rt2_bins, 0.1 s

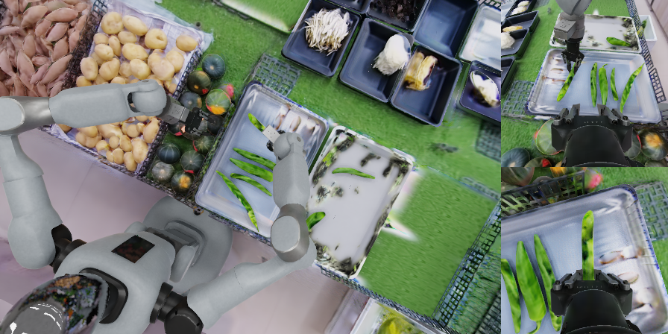R 616 -213 47, 19 20 -96, 95 -29 13, 23. L 517 -4 228, 10 -56 -83, -99 -5 -9, 39. Camera 392 -215 1354, 6 2 -100, 44 -90 0

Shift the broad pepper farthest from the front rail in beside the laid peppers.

0 128 128 128 128 128 128 255 128 128 128 128 128 128 157
